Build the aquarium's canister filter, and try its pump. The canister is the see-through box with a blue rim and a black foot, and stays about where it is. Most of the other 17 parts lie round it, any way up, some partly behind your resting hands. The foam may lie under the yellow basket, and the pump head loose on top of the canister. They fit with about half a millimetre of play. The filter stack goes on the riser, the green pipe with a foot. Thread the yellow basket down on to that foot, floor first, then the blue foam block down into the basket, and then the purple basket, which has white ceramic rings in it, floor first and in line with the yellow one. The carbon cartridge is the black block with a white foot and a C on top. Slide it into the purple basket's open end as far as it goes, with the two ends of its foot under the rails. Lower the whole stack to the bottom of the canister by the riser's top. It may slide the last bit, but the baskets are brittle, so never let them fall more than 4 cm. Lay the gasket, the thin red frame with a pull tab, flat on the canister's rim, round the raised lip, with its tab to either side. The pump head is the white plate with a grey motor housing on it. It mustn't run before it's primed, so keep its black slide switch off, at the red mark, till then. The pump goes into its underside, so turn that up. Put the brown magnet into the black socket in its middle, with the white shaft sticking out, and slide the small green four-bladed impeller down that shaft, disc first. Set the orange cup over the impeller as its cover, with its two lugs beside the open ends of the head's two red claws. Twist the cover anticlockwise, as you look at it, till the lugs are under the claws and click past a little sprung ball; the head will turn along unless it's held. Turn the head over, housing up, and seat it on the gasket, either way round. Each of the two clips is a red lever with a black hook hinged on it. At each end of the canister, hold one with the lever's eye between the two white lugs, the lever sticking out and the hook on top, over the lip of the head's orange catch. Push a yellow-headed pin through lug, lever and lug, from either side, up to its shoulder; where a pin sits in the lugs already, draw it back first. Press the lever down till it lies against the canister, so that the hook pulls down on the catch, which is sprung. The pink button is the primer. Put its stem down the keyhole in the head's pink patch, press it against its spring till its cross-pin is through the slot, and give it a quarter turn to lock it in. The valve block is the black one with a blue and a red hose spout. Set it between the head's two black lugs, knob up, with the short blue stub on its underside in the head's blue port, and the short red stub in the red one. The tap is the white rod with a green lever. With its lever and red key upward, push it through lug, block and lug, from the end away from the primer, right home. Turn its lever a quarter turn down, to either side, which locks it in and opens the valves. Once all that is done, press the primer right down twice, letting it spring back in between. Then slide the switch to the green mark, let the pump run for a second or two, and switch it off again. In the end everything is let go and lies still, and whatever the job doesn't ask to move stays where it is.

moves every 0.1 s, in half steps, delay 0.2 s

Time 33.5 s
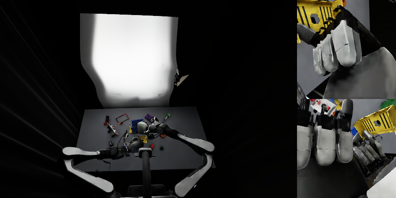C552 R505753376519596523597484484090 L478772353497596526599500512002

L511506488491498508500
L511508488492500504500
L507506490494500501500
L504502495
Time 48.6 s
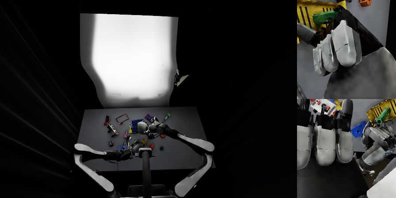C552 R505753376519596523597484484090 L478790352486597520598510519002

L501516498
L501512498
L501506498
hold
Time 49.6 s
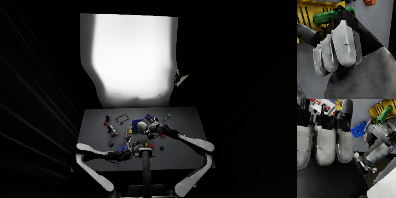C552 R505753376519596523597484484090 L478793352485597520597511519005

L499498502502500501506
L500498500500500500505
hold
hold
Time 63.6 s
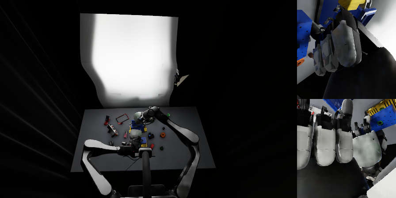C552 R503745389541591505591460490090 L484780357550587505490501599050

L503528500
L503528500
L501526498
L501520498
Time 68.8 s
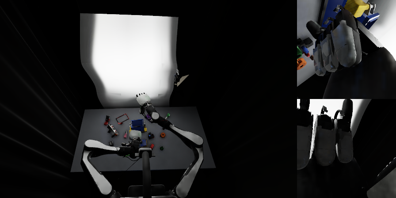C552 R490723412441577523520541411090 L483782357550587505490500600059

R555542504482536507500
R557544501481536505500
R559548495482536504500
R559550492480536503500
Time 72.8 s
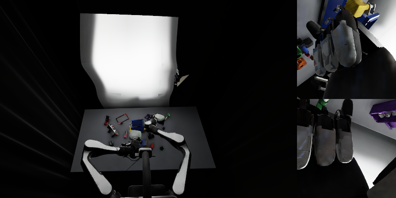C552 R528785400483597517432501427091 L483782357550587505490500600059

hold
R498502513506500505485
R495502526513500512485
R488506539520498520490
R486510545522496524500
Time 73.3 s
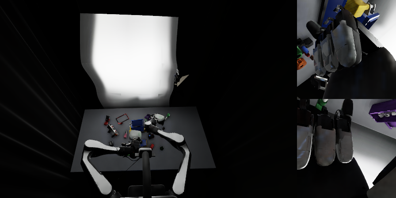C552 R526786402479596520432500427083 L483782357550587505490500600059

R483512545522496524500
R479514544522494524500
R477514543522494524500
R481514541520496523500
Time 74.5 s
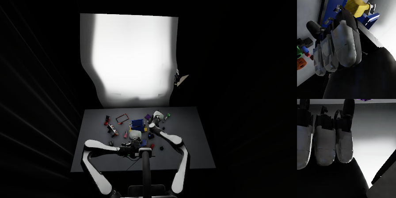C552 R518792420447571546435500424080 L483782357550587505490500600059

R489516504
R489516504
R490514503
R494508501500500500460
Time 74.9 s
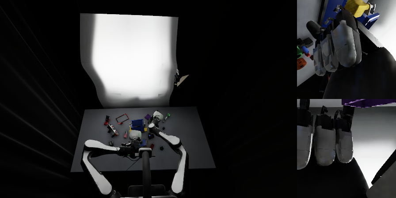C552 R517794421447571546435500424080 L483782357550587505490500600059

R496502502500500500460
R498502499498500499460
R503504500498500499460
R503504500498500499460
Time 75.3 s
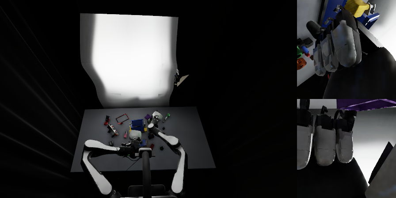C552 R516795421446571546435500424056 L483782357550587505490500600059

R503504500498500499460
hold
hold
hold
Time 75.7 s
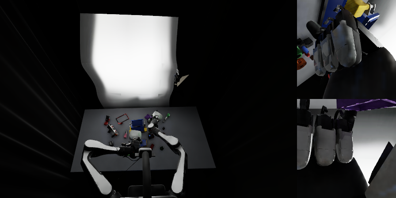C552 R516795421446571546435500424056 L483782357550587505490500600059

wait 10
R501502498 L498494499505508504534
R500500500 L498488499510516510534
L497482498515524514527
L498476499518528516515
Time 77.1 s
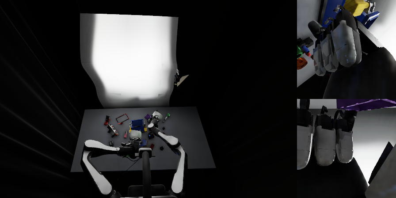C552 R516795421447571545435500424056 L483781357548588504493499600072

L497472500520530517509
L497472500520530517506
L497472500520530517505
L496472499520530517500
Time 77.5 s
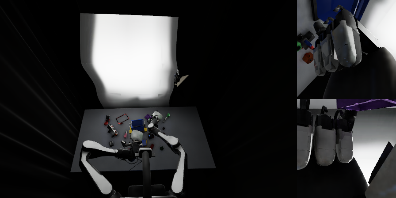C552 R516795421447571545435500424056 L482777357538592507513488598088

L496470499521530516500
L496470499521530516500
L496470499520530517500
L496470499520530517500
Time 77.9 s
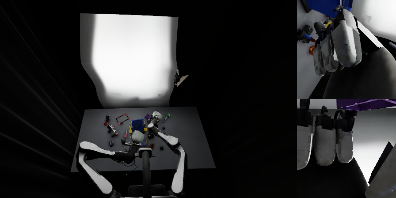C552 R516795421447572545435500424056 L482771356528595513538477590089

L496470499521530516500
L494470501521530516500
R506472499 L494472501521530516500
R510442500502502501490 L494472501520530517500
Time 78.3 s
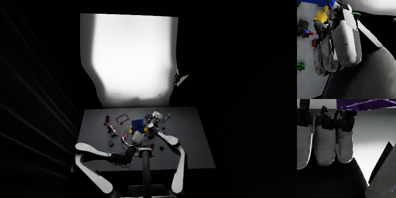C552 R516795421447572545435500424056 L482766356521596519555472578089

R505442504 L494482501513520512500
R507424510508500506490 L494484501510516510500
R505414506508498506490 L496484499512516511500
R509402504508500506490 L497480498513520512500
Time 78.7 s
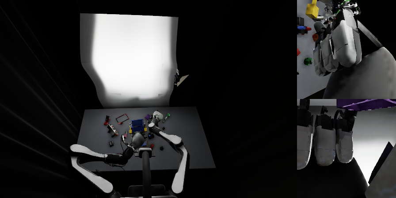C552 R517789419447573544436499423056 L481761356516595527571470564089

R508398503510498510490 L496480499515522514500
R506398499512496511490 L494478501516522515500
R505410496510494510490 L494480501515518514500
R495418484510488507490 L496478499516522515500
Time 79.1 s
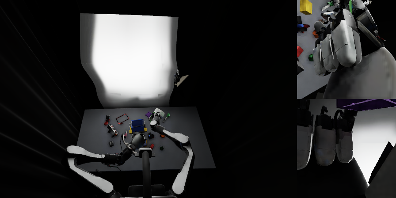C552 R518777418444570544438499422056 L481758356512594533581471552089

R484424468510480507490 L496474499517526518500
R484444475507484508490 L494480501513518512500
R481462463505482504490 L492480504513516512500
R477470450504476501490 L495476506518520513500
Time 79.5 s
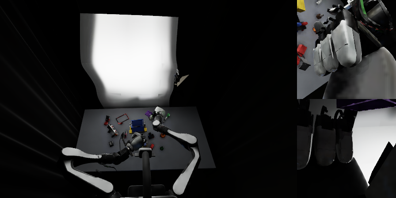C552 R516765413438567541445499417056 L481754355509591540590475536089

R476474449504476501490 L494478508518518513500
R475478443503476500490 L492478507516516512500
R476480436503476500490 L494480505515518514500
R474480432503474500490 L492478504516518515500
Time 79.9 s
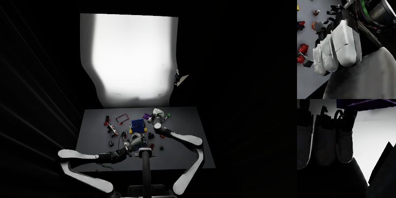C552 R512762405432566532458500409056 L481750355508588546595479523089

R474484428501474498490 L491480506516518515500
R477484427501474498490 L492480504516518515500
R478484426501474498490 L489480504517518518500
R487488450503484500490 L491486506512512511500
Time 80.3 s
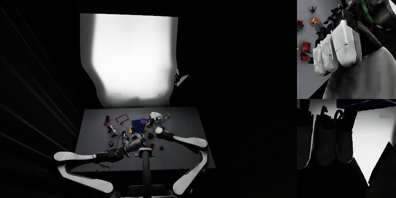C552 R507759392429567520473501404056 L481747355508585552599485509090

R486488449502484501490 L491486506512512511500
R483486440501480498490 L492486504513514512500
R481484426501476498490 L494480505516518515500
R484488448502484501490 L494486505513512510500
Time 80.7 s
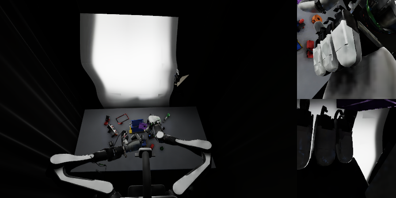C552 R504758381428569511486502401056 L480745354507582556600492499090

R487494448502486501490 L494490508511506506500
R486498439500482500490 L495498504
R486498439500484500490
R484516445497484500490
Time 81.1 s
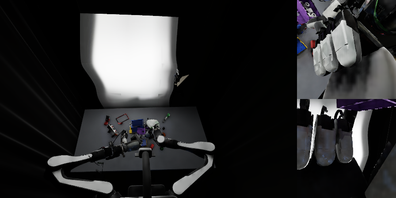C552 R501757369428570501500502400056 L479743355507579561600498491090

R487530455498486499490
R489536462497488498490
R491534478
R493530490
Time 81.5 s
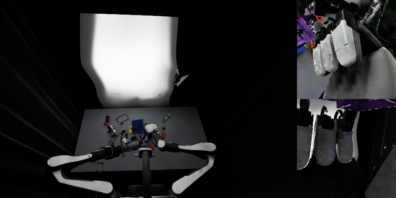C552 R499761361429570494509501400056 L479743355507579561600498491090

R497526498
R500522503
R499516504
R498514503
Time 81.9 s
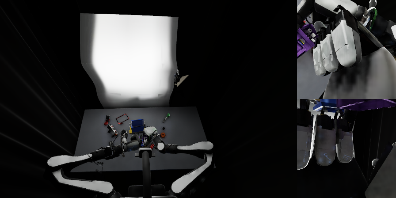C552 R499767358430570491511499401056 L479743355507579562600498491090

R496512502
R499512502502502501490
R499512502
R497506500
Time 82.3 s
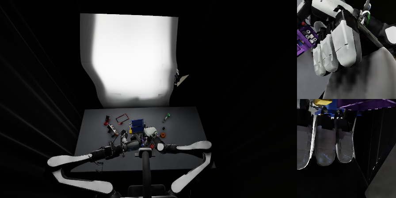C552 R499770359430571492511499401056 L479743355507579562600498491090

R496500502
R496494502
R498494503
R496494502
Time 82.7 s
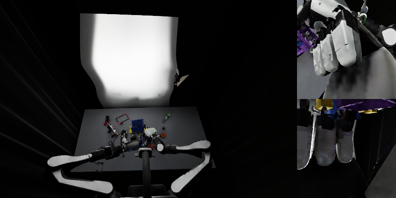C552 R499772359430571492510499401056 L479743355507579562600498491090

R496494502
R498496503
R499496502
hold
hold
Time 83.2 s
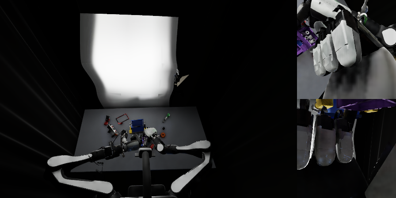C552 R499771359430571492510500401056 L479743355507579562600498491090

R495498504502500497490
R491496506502500494490
R485498504502500494490
R478496503502498497490
R482496504
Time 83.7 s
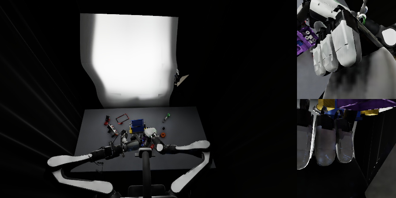C552 R499772359433574493510500401056 L479743355507579562600498491090

R489496504
R495494504
R498494503
R496494502
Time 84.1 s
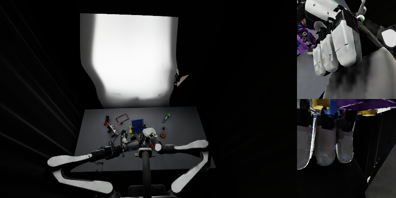C552 R497773359433574493511500401056 L479743355507579562600498491090

R498494503
R498496503
hold
hold
hold
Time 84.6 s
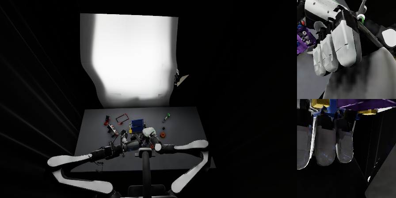C552 R497772359433574493511501401056 L479743355507579562600498491090

hold
R500506500
R500512497
R500514497
R501518496
R505524494
R505526494
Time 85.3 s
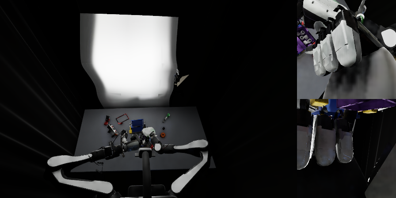C552 R496772360432573494511502401056 L479743355507579562600498491090

R506522495
R506516495
R508516493
R509516492
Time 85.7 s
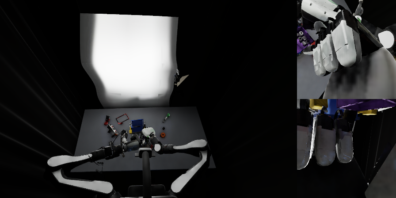C552 R495773361432573494511503401056 L479743355507579562600498491090

R509516492
R509516492
R509516492
R508514493
R508514493
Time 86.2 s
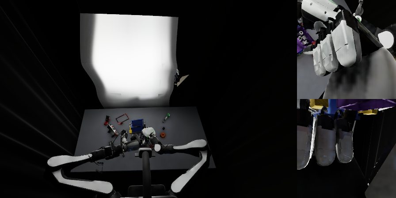C552 R495773361431573495510503401056 L479743355507579562600498491090

R508514493
R508514493
R508514493
R506514495
R508514493
R508514493
R508514493
R506512495
R505502496498500499490
R503490500500500500490
R502482501
R499476502
R496478502
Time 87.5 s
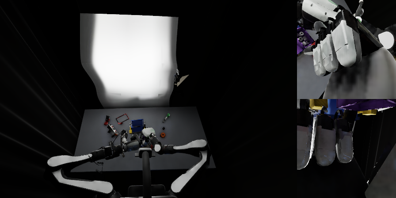C552 R496773360432573495511503401056 L479743355507579562600498491090

R494480505
R492480507
R492482507
R492482507
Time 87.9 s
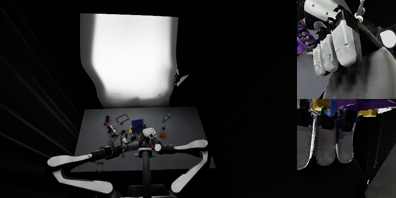C552 R497773359433574493510501401056 L479743355507579562600498491090

R494486505
R495492504
R497496500
hold
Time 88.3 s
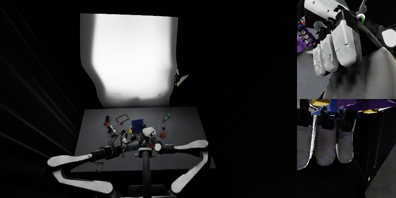C552 R496771360432573494511502401056 L479743355507579562600498491090

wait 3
R499506502500496497490
R496512502496490495490
R496508502495492496490
R499502504
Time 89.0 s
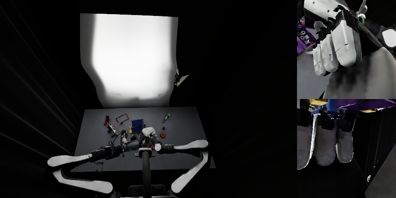C552 R496772360433574493513502401056 L479743355507579562600498491090

hold
hold
hold
R504502498
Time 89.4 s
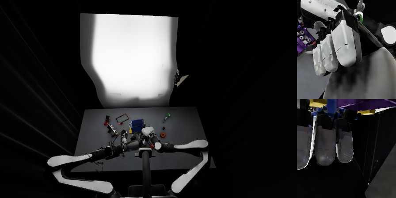C552 R496772360434574490515500401056 L479743355507579562600498491090

R508502496
R508504493500502500490
R507508490
R506508492
R506510492
R506508495
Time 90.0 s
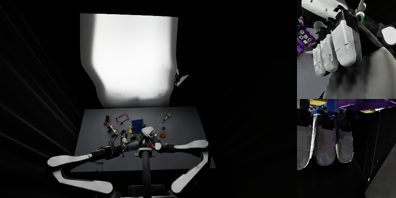C552 R495771360433574491514501401056 L479743355507579562600498491090

R506508495
R506508495
R506508495
R505506496
R504504498
hold
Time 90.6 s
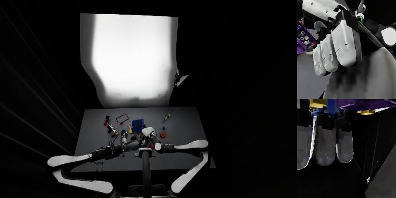C552 R496772359433574491514500401056 L479743355507579562600498491090

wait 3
R496500499
R490502500
R493504500
R496506499
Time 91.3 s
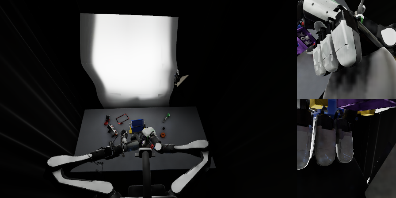C552 R496773359434574491514500401056 L479743355507579562600498491090

R498506499
R500506500
R500506500
R500506500
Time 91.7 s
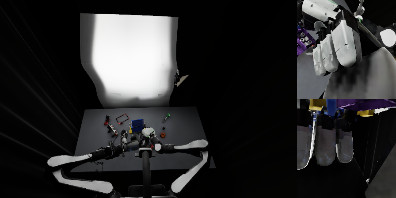C552 R496773359434574491514500401056 L479743355507579562600498491090

R500506500
R500506500
R498504499
R501504498
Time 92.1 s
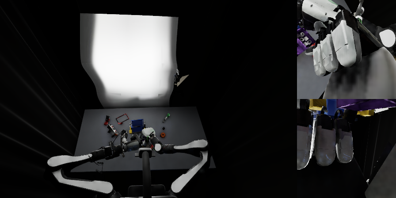C552 R496773359433574492514501401056 L479743355507579562600498491090

R501506498
R500504497
R501504498
R500504497
R500504497
R501504498
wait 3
R503496500
R504490501500498497490
R504490501
R502490504
R499490502
